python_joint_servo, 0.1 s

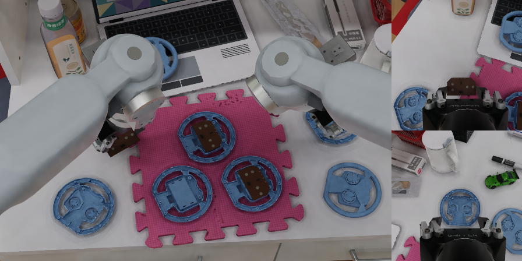R joints 3 64 -60 70 142 27 82, 612 -244 62, 24 -39 -89, -92 -39 -8, 74. L joints -1 -65 53 -68 -146 14 -77, 610 124 57, 22 12 -97, 45 -89 -1, 61. Camera 86 59 1007, 48 -6 -87, -13 -99 0
right.servo_j([0.061, 1.123, -1.052, 1.226, 2.485, 0.477, 1.439])
right.gripper.move(0.074)
left.servo_j([-0.016, -1.133, 0.931, -1.188, -2.546, 0.252, -1.339])
left.gripper.move(0.061)

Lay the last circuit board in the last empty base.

right.servo_j([0.097, 1.243, -1.146, 1.043, 2.539, 0.476, 1.456])
right.gripper.move(0.075)
left.servo_j([-0.046, -1.093, 0.994, -1.264, -2.537, 0.353, -1.271])
left.gripper.move(0.050)
